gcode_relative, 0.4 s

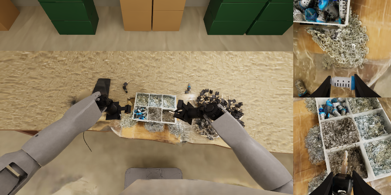R 446 -105 114, 21 67 -71, 95 -32 -2, 26. L 450 222 69, -2 -26 -97, -100 1 1, 32. Base. Head 0 63. Camera 158 58 884, 45 0 -89, 0 -100 0

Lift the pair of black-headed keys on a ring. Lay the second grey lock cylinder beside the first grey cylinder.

T1 G91 G1 X-0.7 Y48.4 Z-0.5 A1.1 B-0.4 C4.3 S0.0
T2 G91 G1 X-8.9 Y42.4 Z-15.7 A-0.1 B-0.6 C1.9 S0.0
